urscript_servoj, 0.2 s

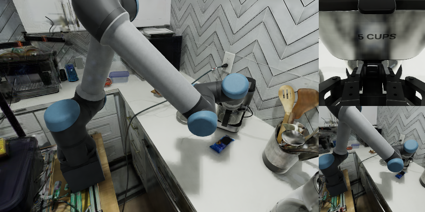R joints -221 -64 105 -148 -48 -66, 672 -182 154, 59 38 -71, 53 -85 0, 25. Camera 98 -566 570, 39 73 -56, 89 -46 1
servoj([-3.8509, -1.1084, 1.8394, -2.5867, -0.8320, -1.1586])
rq_move(181)

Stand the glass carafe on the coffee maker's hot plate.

servoj([-3.8489, -1.1009, 1.8391, -2.5969, -0.8324, -1.1556])
rq_move(255)
